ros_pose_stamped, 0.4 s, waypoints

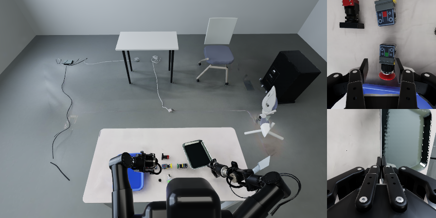R 381 -249 111, 50 38 -78, 78 21 59, 4. L 397 150 72, 29 -5 -96, -96 3 -29, 48. Camera -44 71 1294, 62 1 -78, 2 -100 0
right_pose: {position: {x: 0.3808, y: -0.2491, z: 0.1115}, orientation: {x: 0.545, y: 0.771, z: 0.315, w: 0.101}}
right_gripper: {position: 0.0042}
left_pose: {position: {x: 0.3966, y: 0.1496, z: 0.0718}, orientation: {x: -0.684, y: 0.714, z: -0.120, w: 0.088}}
left_gripper: {position: 0.0476}

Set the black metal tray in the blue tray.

right_pose: {position: {x: 0.4047, y: -0.0926, z: 0.1108}, orientation: {x: 0.606, y: 0.720, z: 0.315, w: 0.125}}
right_gripper: {position: 0.0000}
left_pose: {position: {x: 0.3926, y: 0.1142, z: 0.1189}, orientation: {x: -0.665, y: 0.696, z: -0.239, w: 0.128}}
